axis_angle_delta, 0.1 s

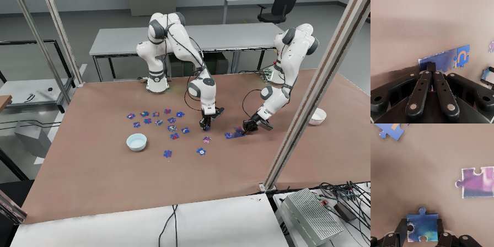R 508 -218 15, 3 3 -100, 69 -72 0, 44. L 588 8 16, 1 -56 -83, 1 -83 56, 0. Camera 1492 -486 987, -73 9 -68, 12 99 0

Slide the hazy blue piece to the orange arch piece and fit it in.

right position: 1.9 2.1 0.0; rotation: 0.05 -0.07 1.00 9.0; gripper: 0.4
left position: 0.0 -0.2 -0.5; rotation: -0.68 0.70 -0.20 0.3; gripper: 0.0
